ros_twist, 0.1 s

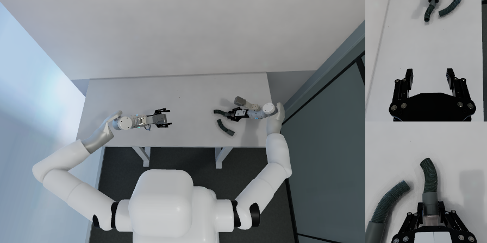R 538 -312 36, 25 67 -70, 94 -34 0, 26. L 449 46 211, 35 -74 -58, -91 -12 -40, 58. Camera 15 -36 1194, 39 1 -92, -1 -100 -1

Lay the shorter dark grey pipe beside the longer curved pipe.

right_twist: {linear: {x: -0.001, y: 0.016, z: -0.028}, angular: {x: 0.03, y: 0.00, z: -0.02}}
right_gripper: {position: 0.010}
left_twist: {linear: {x: 0.000, y: 0.000, z: 0.000}, angular: {x: 0.00, y: 0.00, z: 0.00}}
left_gripper: {position: 0.058}
